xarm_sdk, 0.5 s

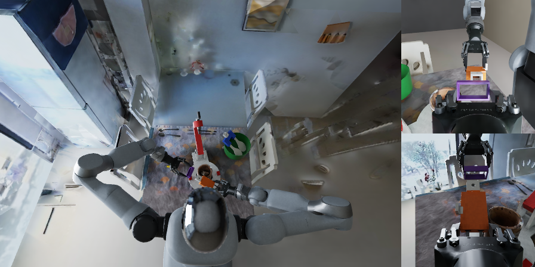R 269 -58 177, 32 80 -50, 93 -37 0, 54. L 332 79 230, -31 -83 -46, -94 34 1, 65. Camera -87 26 1425, 50 -1 -87, 3 -100 2
right.set_servo_cartesian([268.8, -57.6, 176.9, -179.6, -60.0, 67.6])
right.set_gripper_position(452)
left.set_servo_cartesian([332.0, 78.5, 230.5, 179.1, -62.9, -109.4])
left.set_gripper_position(540)

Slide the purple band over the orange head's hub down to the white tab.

right.set_servo_cartesian([268.9, -57.6, 176.8, -179.4, -60.0, 67.5])
right.set_gripper_position(114)
left.set_servo_cartesian([319.0, 61.1, 229.8, 180.9, -64.6, -111.9])
left.set_gripper_position(204)
